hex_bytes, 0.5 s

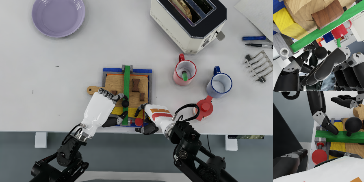R -1 1205 168, -80 60 -10, -6 9 99, 38, tips -51 103 197, -57 161 213, -54 106 159, -75 108 152, -95 111 146. L -34 1175 219, 93 33 15, 5 -52 86, 38, tips 34 107 189, 38 177 197, 42 129 142, 58 138 132, 77 145 123. Camera 1260, 0 97 22, 100 0 0

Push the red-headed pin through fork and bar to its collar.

87D7EA74B8008008008BC8008008008008008008008008008008008008008008007FB80B6FC8147FA7EA910800800800800800800800800800800800800800800800
